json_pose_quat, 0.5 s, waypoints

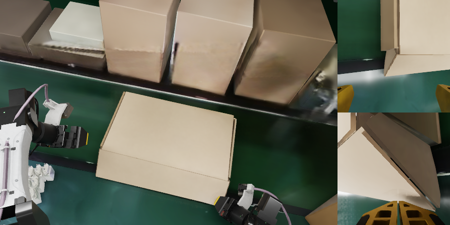R 315 -202 67, 53 56 -63, -5 -72 -69, 0. L 356 295 223, 41 -40 -82, -4 -91 42, 83. Camera 1 -2 950, 59 3 -81, 18 -98 9
{"right": {"position": [0.315, -0.202, 0.067], "rotation": [0.350, -0.894, 0.126, -0.249], "gripper": 0.000}, "left": {"position": [0.356, 0.295, 0.223], "rotation": [0.215, 0.954, 0.028, 0.207], "gripper": 0.083}}

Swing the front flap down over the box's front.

{"right": {"position": [0.320, -0.208, 0.073], "rotation": [0.374, -0.885, 0.119, -0.250]}, "left": {"position": [0.355, 0.295, 0.223], "rotation": [0.212, 0.955, 0.033, 0.207], "gripper": 0.084}}
